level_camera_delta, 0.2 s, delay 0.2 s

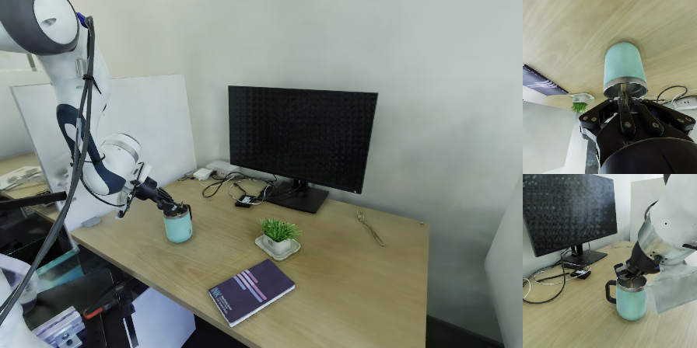R -305 484 800, 60 75 27, -41 0 91, 10. Camera 600, -1 41 91, 100 2 0

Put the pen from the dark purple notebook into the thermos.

R498500501500500500520
